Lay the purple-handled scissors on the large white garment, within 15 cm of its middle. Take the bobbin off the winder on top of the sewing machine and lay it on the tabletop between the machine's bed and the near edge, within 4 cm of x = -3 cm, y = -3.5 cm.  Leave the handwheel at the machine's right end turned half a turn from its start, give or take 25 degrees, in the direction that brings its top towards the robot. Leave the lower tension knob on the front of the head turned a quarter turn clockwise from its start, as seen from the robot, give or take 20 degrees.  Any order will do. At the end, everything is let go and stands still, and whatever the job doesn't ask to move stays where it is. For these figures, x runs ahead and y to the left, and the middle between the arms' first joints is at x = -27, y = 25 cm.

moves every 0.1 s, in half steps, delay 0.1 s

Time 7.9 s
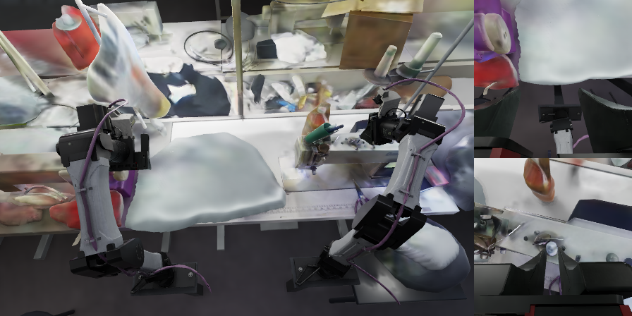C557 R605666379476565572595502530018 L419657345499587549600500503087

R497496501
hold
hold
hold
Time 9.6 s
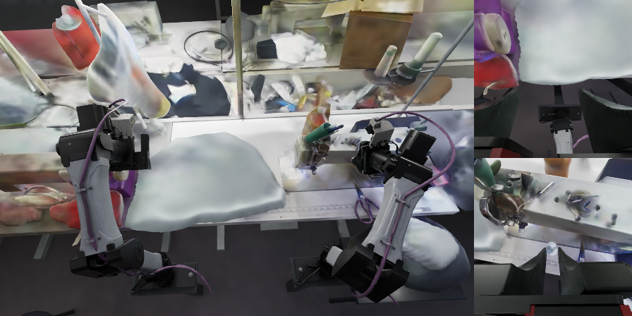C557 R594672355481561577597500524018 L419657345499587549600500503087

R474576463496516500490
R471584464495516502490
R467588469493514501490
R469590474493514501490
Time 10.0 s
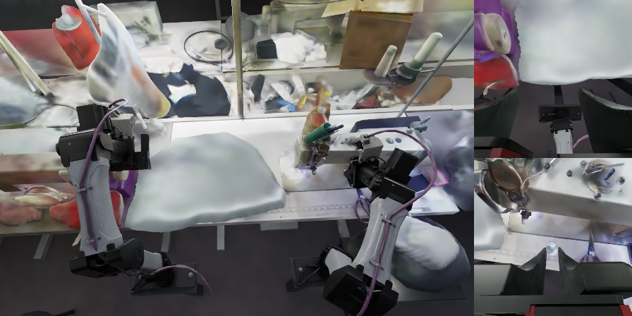C557 R589682350484561578598500520018 L419657345499587549600500503087

R469596476492516503490
R480572481492516503490
R482572480493516501490
R481576483494516500490
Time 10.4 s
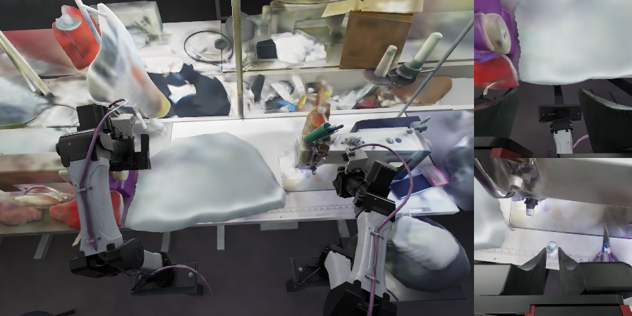C557 R583693347486562577598501517018 L419657345499587549600500503087

R472594478493516501490
R484574481493516501490
R487574479494518500490
R483578482496516498490
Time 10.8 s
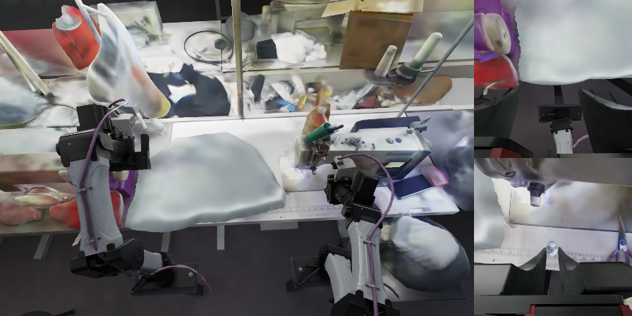C557 R578704346488563577599501515018 L419657345499587549600500503087

R475594477494516500490
R489574478493518501490
R493568480494518500490
R495562487496518498490
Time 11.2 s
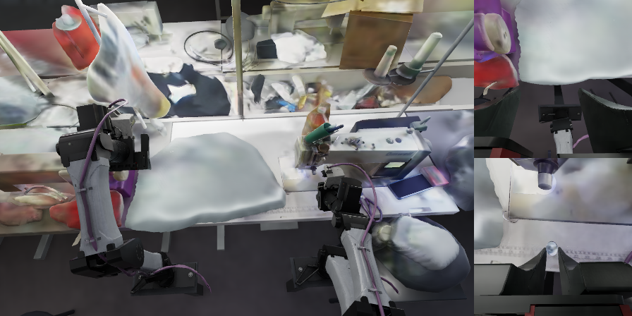C557 R573714344489565576599501513017 L419657345499587549600500503087

R490568483496516498490
R496562483496516498490
R504546484496516498490
R507540488498514499490
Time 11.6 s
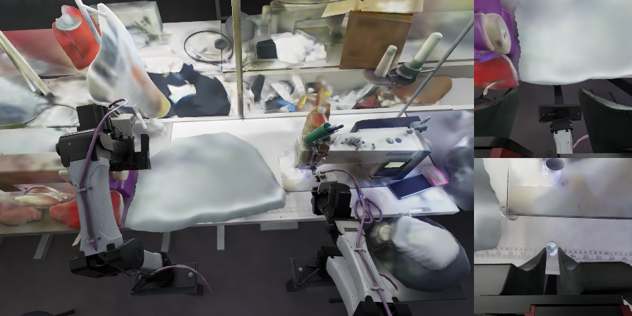C557 R570722342491565575599501511017 L419657345499587549600500503087

R508538490498512499490
R507542488496510498490
R507534488496508498490
R507536488496506498490
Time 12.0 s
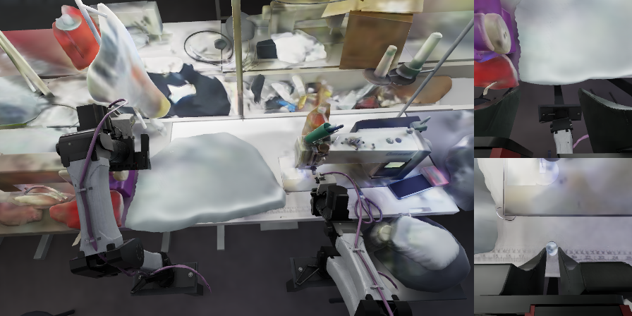C557 R570724343493564576600501508017 L419657345499587549600500503087

R506536490498506499490
R507540488496506498490
R508540486496506498490
R507532488496506498490
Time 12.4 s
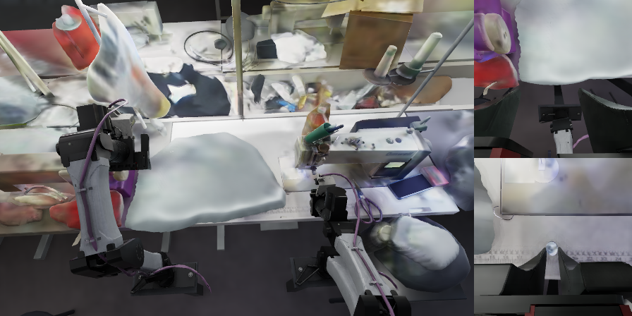C557 R570726343493564577600501508017 L419657345499587549600500503087

R507526488496506498490
R507522488497506497520
R507520488499506497520
R507520488499506497517
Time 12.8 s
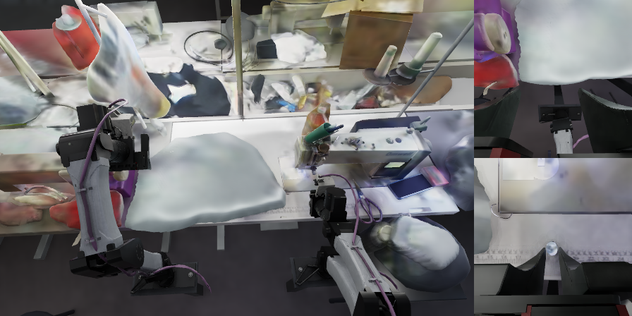C557 R570728343493565576600501508027 L419657345499587549600500503087

R507520488498506499500
R506514492498506499500
R503506497
hold
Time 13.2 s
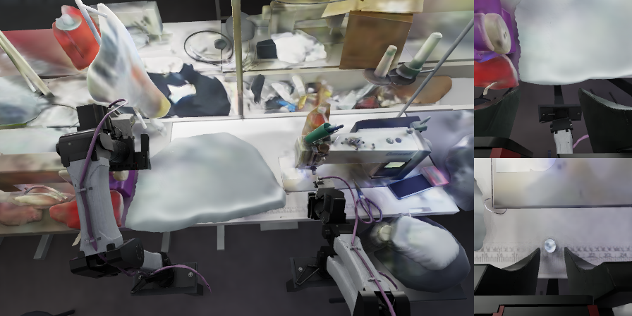C557 R571730341495566575600500507036 L419657345499587549600500503087

hold
hold
hold
hold
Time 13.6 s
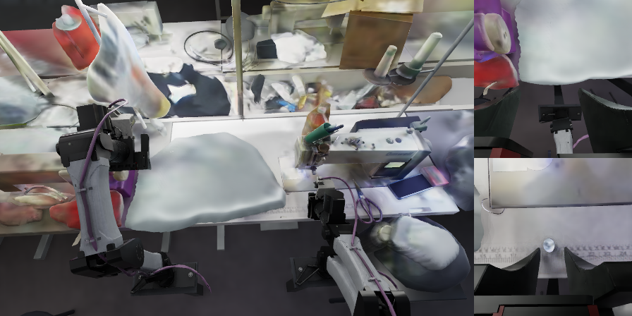C557 R571731341496566575600500505036 L419657345499587549600500503087

R499478502
R499456502501498498500
R499436513511496489500
R499414534525494482500
R501418539531492472500
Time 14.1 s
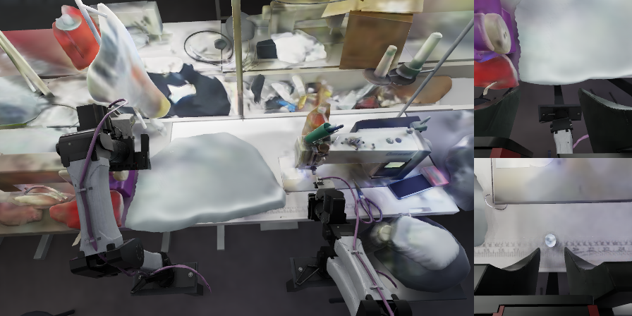C557 R570728340496566575600499507036 L419657345499587549600500503087

R506428537532494465500
R510430539536494461500
R513434536535496458500
R516444530532496455505
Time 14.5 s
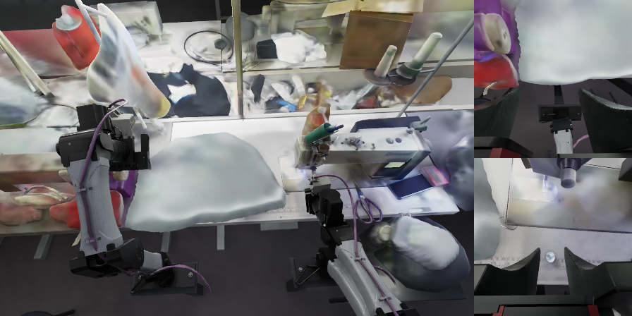C557 R568715347500547588597480511036 L419657345499587549600500503087

R518456525528496453505
R518462520526498452500
R516462519524496452500
R515468521521498455500
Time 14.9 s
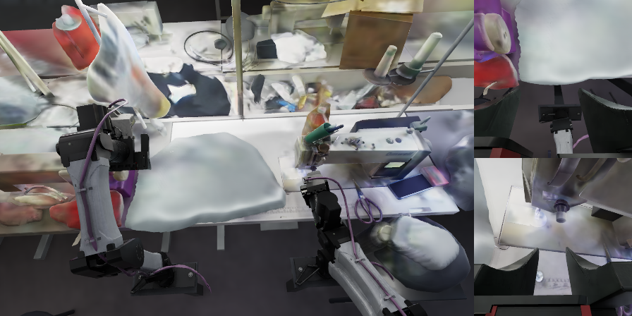C557 R569706353503527596591460508041 L419657345499587549600500503087

R515478526516498457500
R512494522506498466500
R509506519497500475500
R507508516496500483500
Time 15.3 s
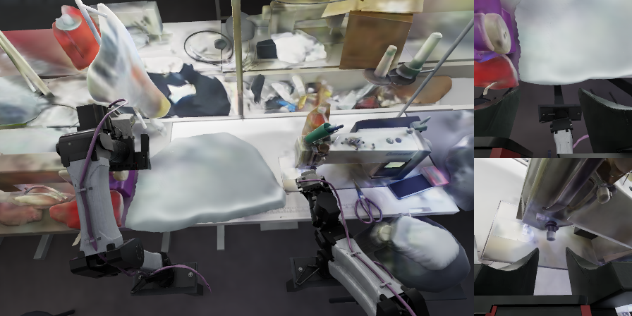C557 R570703357505518598585447505041 L419657345499587549600500503087

R507506516498500490500
R506500518499500493500
R505498519499500493500
R507496516
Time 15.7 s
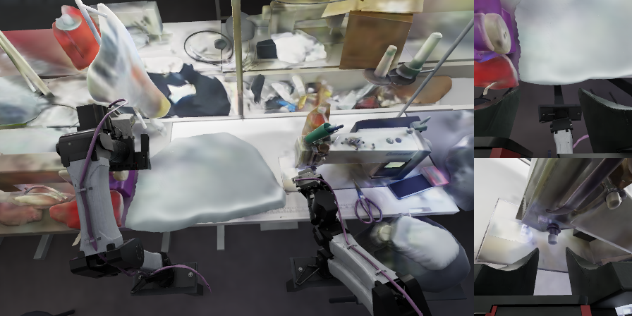C557 R570704359506518598582443506041 L419657345499587549600500503087

R504490510
R505486509
R505484509
R505484509
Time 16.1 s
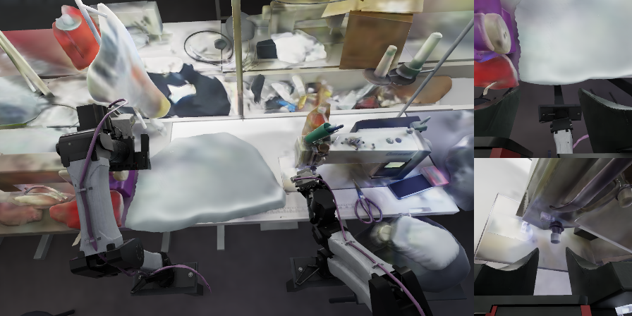C557 R570706359506521598581442507041 L419657345499587549600500503087

R505484509
R501484509
R499484508
R499488508
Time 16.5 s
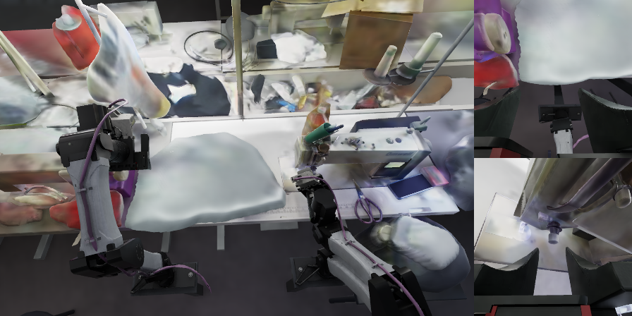C557 R570705360507520598581441506041 L419657345499587549600500503087

R498494504
hold
hold
hold
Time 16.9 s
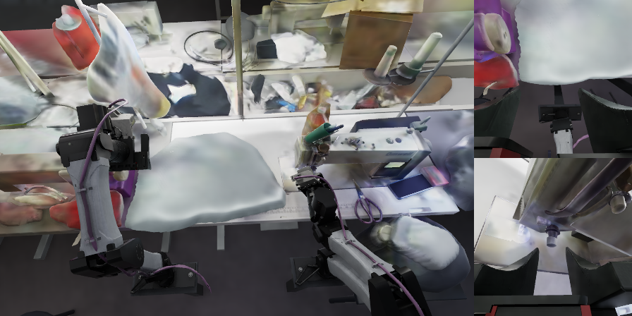C557 R570705360507520598581441506041 L419657345499587549600500503087

R497498512
R494498519
R495496517
R498504506
hold
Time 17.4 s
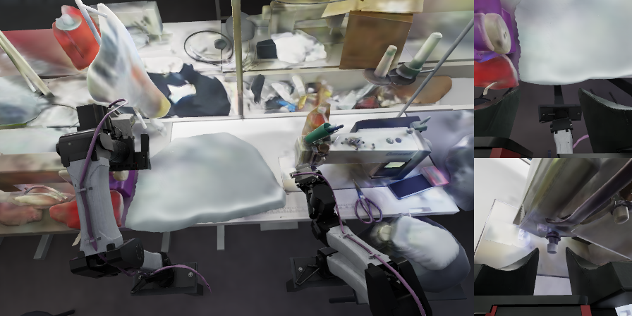C557 R570704363507520598581441506041 L419657345499587549600500503087

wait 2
R500498500502500501493
R500500500502500501493
R500502500500500500495
R501506498
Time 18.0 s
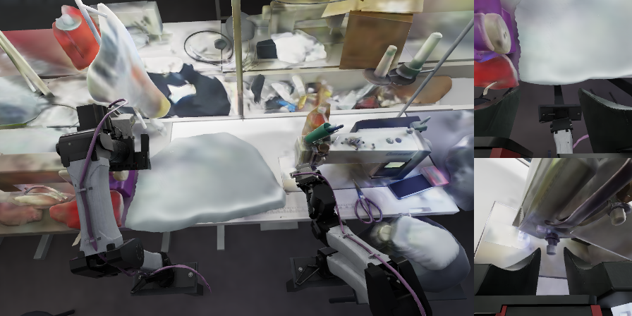C557 R570703363507518598581441506035 L419657345499587549600500503087

R501506498
R501504498
R501506498497500501466
R501504498497500501466
R501504498497500501486
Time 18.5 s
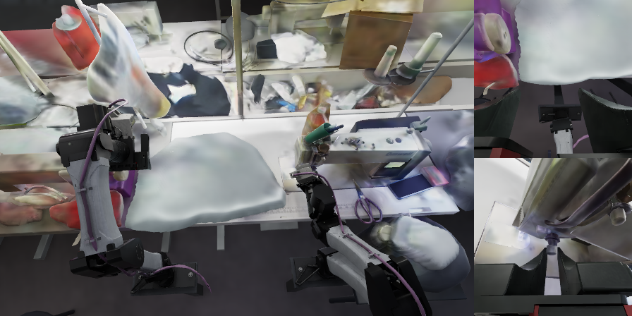C557 R570704363506518598581442506015 L419657345499587549600500503087

R501504498498500499486
R501504498500500500486
R498506499498500510490
R496508498497498518490
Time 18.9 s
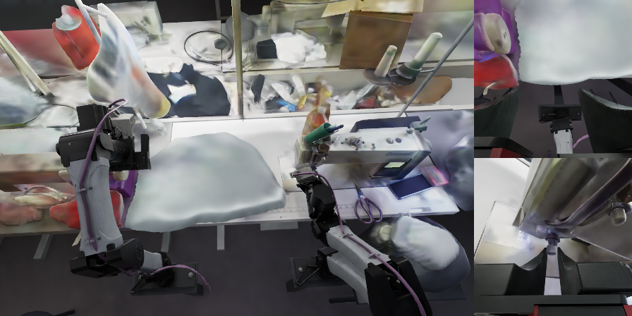C557 R570704363506519598581442506015 L419657345499587549600500503087

R496508498496498531490
R496508498495498537490
R494506498496498546490
R494506498496498550490
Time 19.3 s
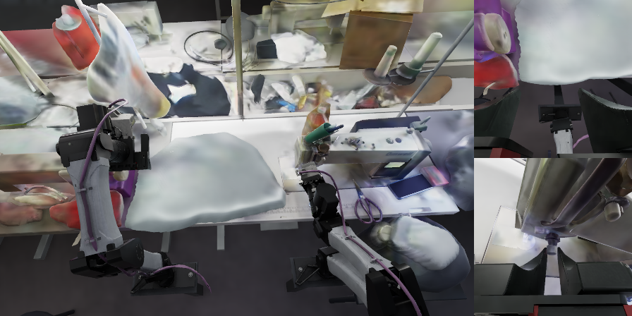C557 R569703363503521598590456507015 L419657345499587549600500503087

R494506500495498554490
R492506499497498555490
R492504499497498555490
R492504499496498557490
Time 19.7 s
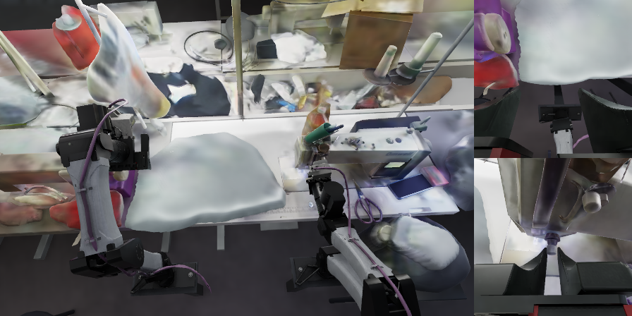C557 R569703363498522598597478507015 L419657345499587549600500503087

R492504499495498559490
R492502499495498559490
R492502499496498557490
R492502499496498557490
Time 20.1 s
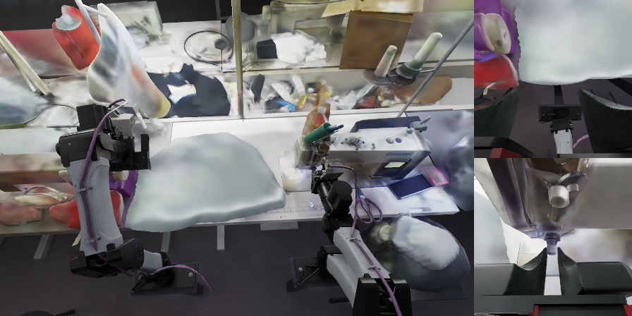C557 R570702363492522597600505507015 L419657345499587549600500503087

R492500499498498558490
R492500499498498558490
R492500499498498558490
R492500499498498558490
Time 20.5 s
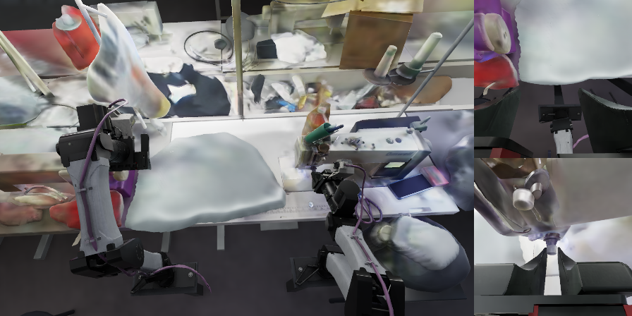C557 R570702363486521597594535505015 L419657345499587549600500503087

R492500499500498558490
R492498499500498558490
R492498499499498556490
R492498499499498556490
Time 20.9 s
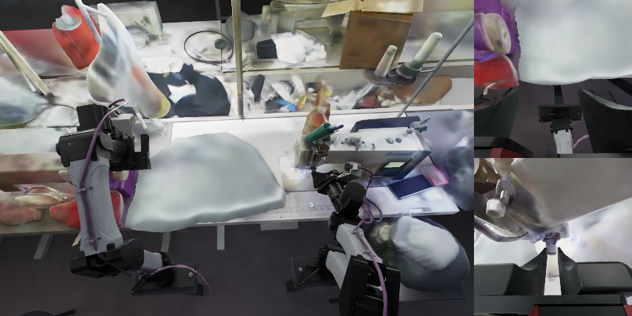C557 R570701363481518597580559505015 L419657345499587549600500503087

R494498498498500553490
R494500498497500549490
R494502498497500540490
R496506498495502533490
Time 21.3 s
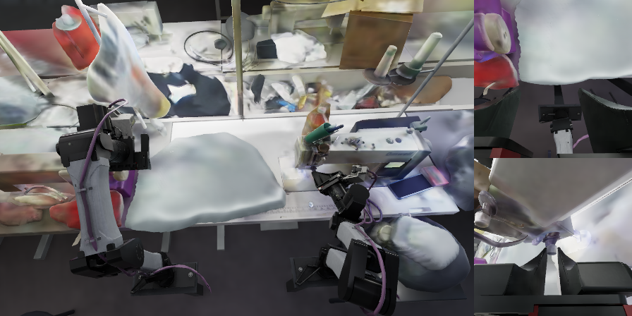C557 R571701363478515596565576503015 L419657345499587549600500503087

R496504498497502523490
R494504498498502514490
R496504498499502508490
R496504498
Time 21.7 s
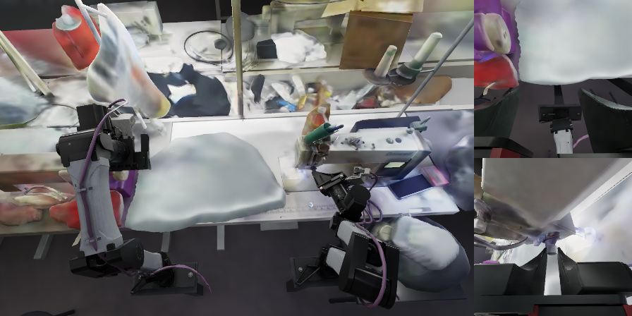C557 R571701363477514596559581502015 L419657345499587549600500503087

R499502497
R499502497
hold
hold
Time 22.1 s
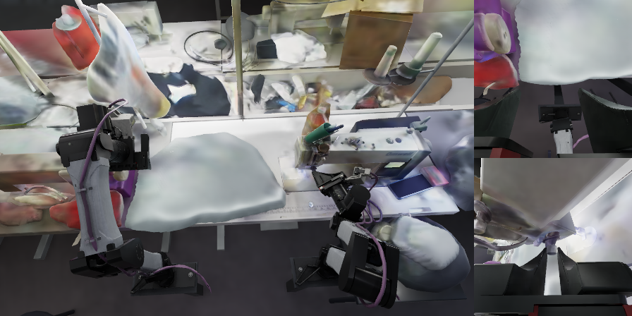C557 R571701363478514596557582501015 L419657345499587549600500503087

hold
R499504497
hold
hold
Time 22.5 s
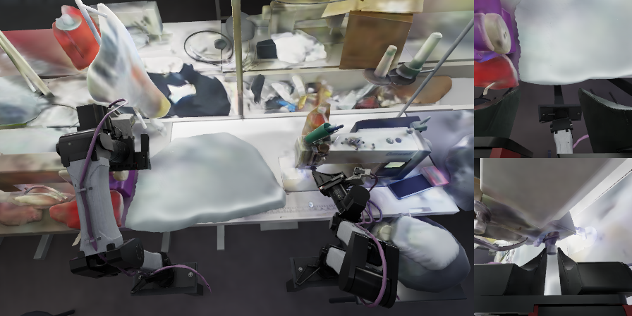C557 R571701363478514597557582501015 L419657345499587549600500503087

hold
hold
R498502499501498498534
R498502499501498498534
R498504499498498499526
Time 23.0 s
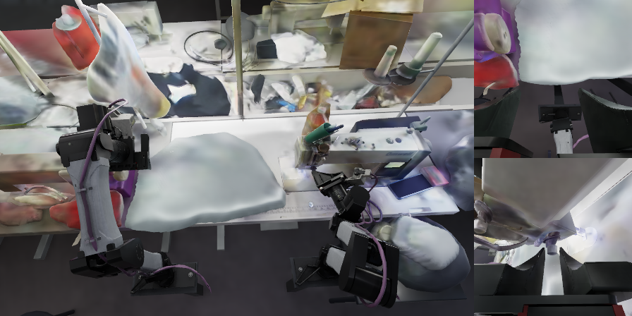C557 R571701363479513597557582502034 L419657345499587549600500503087

R498506499
R500506500
R500504500
hold
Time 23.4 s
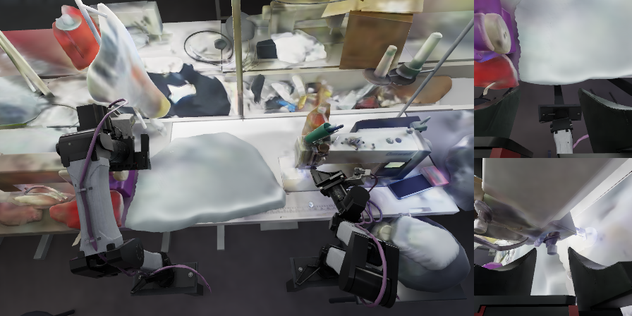C557 R571701363479513597557582501048 L419657345499587549600500503087

R503498482
R506492464
R530474458502506496500
R552460463500510496500
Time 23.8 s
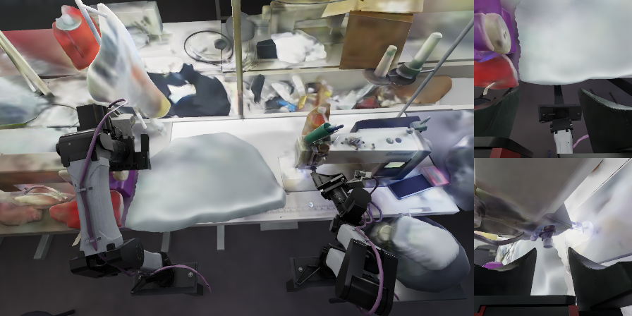C557 R572702360479517596555583497048 L419657345499587549600500503087

R571458475496518494500
R580446490498522490500
R569442500502518486500
R574446500499520487500
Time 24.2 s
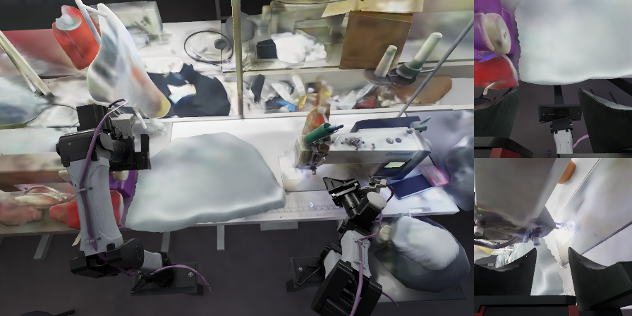C557 R583702355491526596551584482048 L419657345499587549600500503087

R581450497495524487500
R577450497496524488500
R582450499497522486505
R591456501494522489505
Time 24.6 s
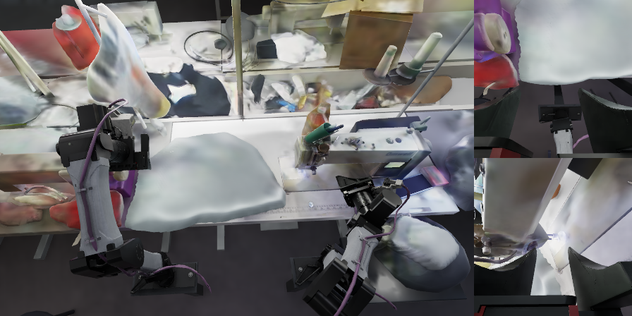C557 R594698353503532595549582471049 L419657345499587549600500503087

R591456501492520488500
R591458501494516489508
R592458501496512490508
R596454503496510490500
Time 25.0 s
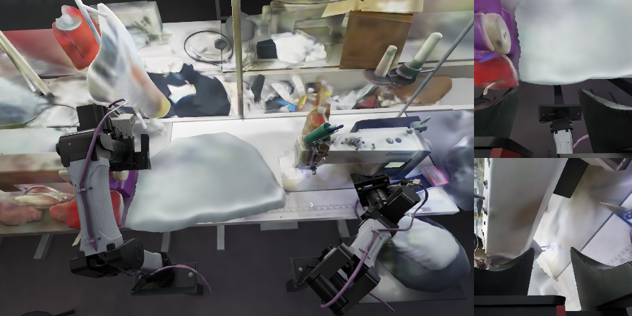C557 R607696353513539591545579459057 L419657345499587549600500503087

R594454504497504492507
R591452505499500493507
R591452505500498494500
R567458506501496492500
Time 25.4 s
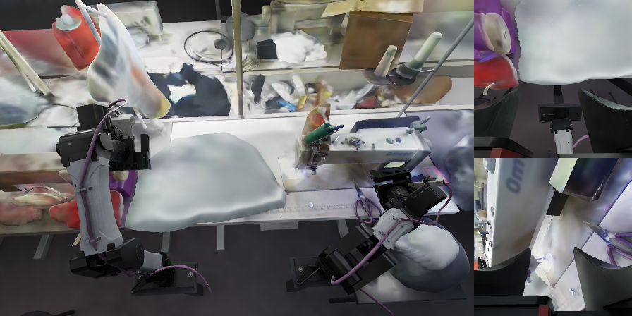C557 R622693353517544588541578453066 L419657345499587549600500503087

R567458506501496492508
R573456506500496494508
R591454505500498496500
R569460505500496494500
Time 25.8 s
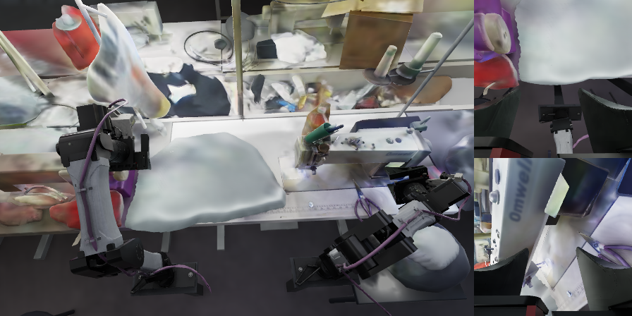C557 R634690354516547587539577450073 L419657345499587549600500503087

R569460505501496492507
R576458505500496494507
R594456504500498494500
R572464504502498494500
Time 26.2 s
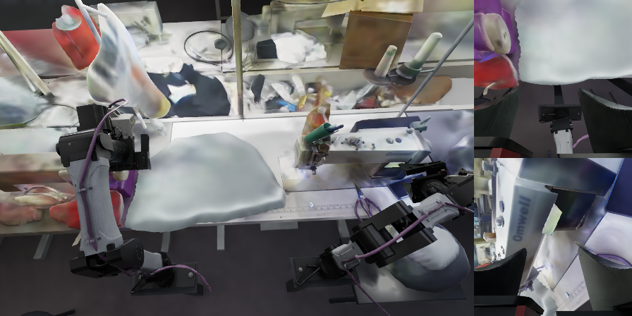C557 R645687354515550585537577448079 L419657345499587549600500503087

R570466509502498496508
R573468517501498503508
R581468518503498503500
R579476528504500510500
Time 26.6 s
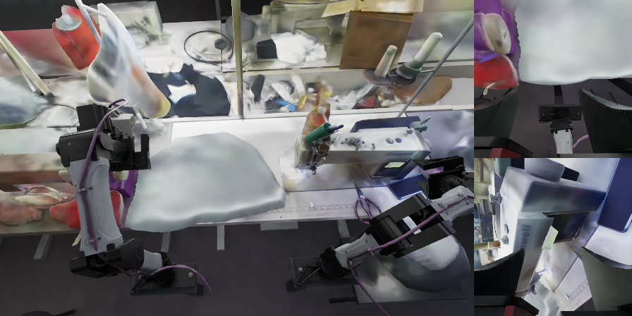C557 R658685356513553584534577446086 L419657345499587549600500503087

R577480538506502518500
R559480535507502516500
R547488543506504522500
R540486551509504525500
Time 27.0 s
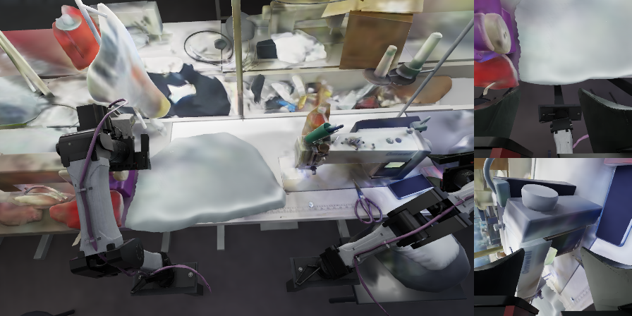C557 R669685361509555583525580445086 L419657345499587549600500503087

R541488554509504525500
R519490543507500520500
R512488540508500518500
R513482538509500515500
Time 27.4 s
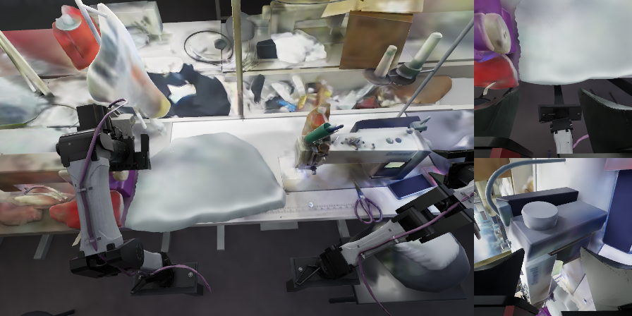C557 R674686366505555584514583445086 L419657345499587549600500503087

R514484538509500515500
R510490534507500516500
R509490532505498513500
R507488529506498511500
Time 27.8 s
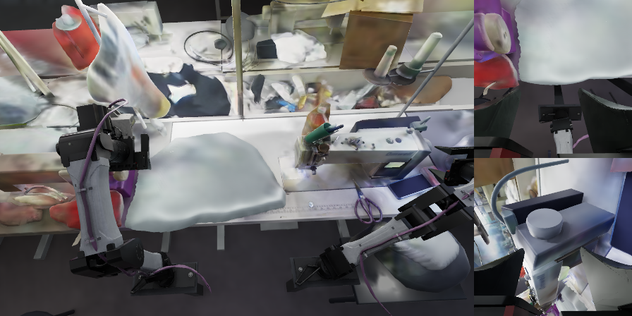C557 R677686370502554584506584446086 L419657345499587549600500503087

R507488529508498508500
R506488528507498509500
R504490528505498509500
R502490522507498505500
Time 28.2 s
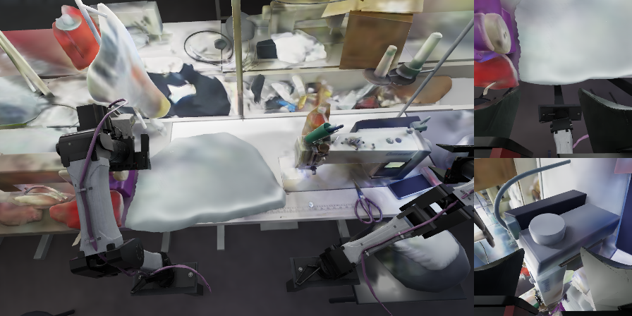C557 R679687372500553585502585447086 L419657345499587549600500503087

R498488516506498502500
R497486514
R497488514
R497488514
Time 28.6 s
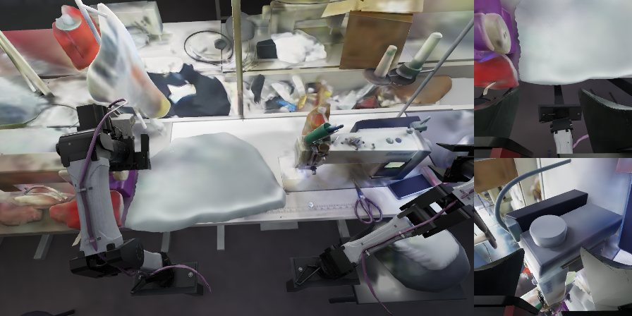C557 R679687373499553585499585447086 L419657345499587549600500503087

R499488513
R501490509
R503496503
hold
